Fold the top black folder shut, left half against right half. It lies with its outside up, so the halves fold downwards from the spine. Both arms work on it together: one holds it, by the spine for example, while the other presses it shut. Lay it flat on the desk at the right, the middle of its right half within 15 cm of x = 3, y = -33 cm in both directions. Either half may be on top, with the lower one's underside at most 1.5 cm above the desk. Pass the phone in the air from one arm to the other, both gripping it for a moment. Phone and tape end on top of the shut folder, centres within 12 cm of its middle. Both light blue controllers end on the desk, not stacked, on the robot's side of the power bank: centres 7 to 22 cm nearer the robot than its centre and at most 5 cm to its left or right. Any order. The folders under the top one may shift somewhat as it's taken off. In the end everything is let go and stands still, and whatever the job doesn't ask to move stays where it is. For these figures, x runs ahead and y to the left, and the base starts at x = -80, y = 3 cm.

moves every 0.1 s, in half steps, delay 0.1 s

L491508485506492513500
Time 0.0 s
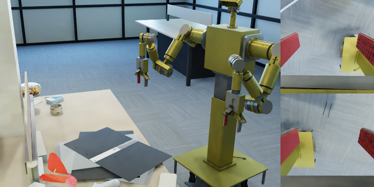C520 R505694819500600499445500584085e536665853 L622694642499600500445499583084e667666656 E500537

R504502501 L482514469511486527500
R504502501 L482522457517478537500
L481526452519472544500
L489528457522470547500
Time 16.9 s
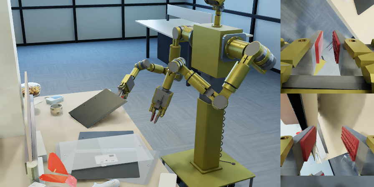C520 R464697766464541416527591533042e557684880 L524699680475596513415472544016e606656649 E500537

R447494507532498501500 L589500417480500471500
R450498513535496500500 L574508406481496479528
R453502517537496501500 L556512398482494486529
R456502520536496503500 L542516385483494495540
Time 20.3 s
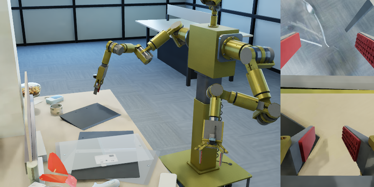C520 R424696792469595506519500598044e497632844 L581707574488586451402499522082e662657618 E500537

B518495503
B518495503
B518495503
B519495502
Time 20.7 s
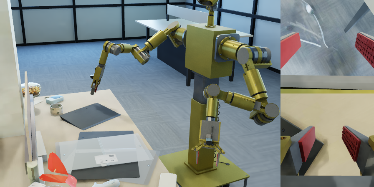C520 R419696791469595506518500598044e492632842 L578707573488586451402499522082e658657618 E500537

B519496502
B519496503
B519496503
B518495503
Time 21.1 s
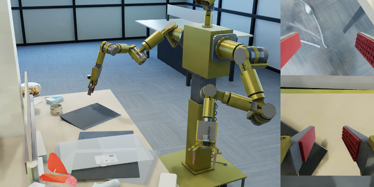C520 R414696789469595506518500598044e487632841 L574707572489586451402499521082e654657617 E500537

B518495503
B518495503
B519495503
B519495503
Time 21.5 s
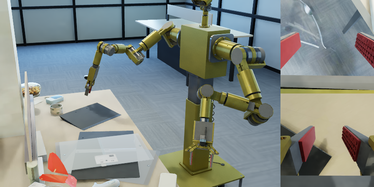C520 R409696787469595505517500599044e482632839 L570707571489586451402499521082e650657616 E500537

B519495503
B519495503
B518495503
B518495503
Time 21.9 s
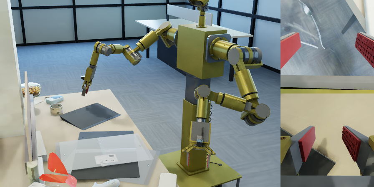C520 R404696785469595505517500599044e477632838 L567707570489586451402499520082e647657616 E500537

B518495502
B519496502
B519496503
B519496503
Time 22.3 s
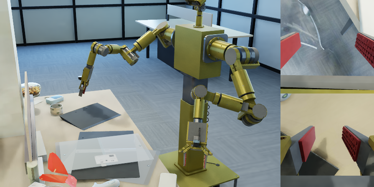C520 R400696783469595505516500599044e472632836 L563707569489586451402499520082e643657615 E500537

B519495503
B518495503
B518495503
B518495503
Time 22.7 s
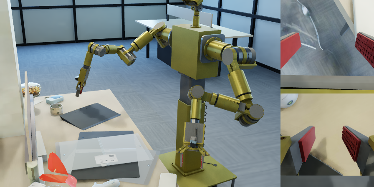C520 R395696781469595505516500599044e467632835 L559707568490586451402499519082e639657614 E500537

B519495503
B519495503
B519495502
B519495502
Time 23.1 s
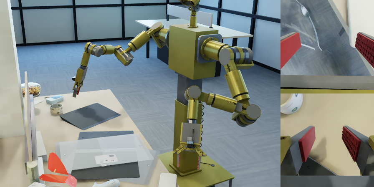C520 R390696779469595505515500599044e462632833 L556707567490586451402499518082e635657614 E500537

B518495503
B518496503
B518496503
B519496503
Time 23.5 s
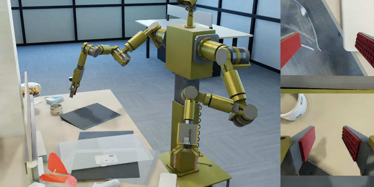C520 R385696777469595505515500599044e457632831 L552707566490586451402499518082e631657613 E500537

B519495503
B519495503
B519495503
B518495503
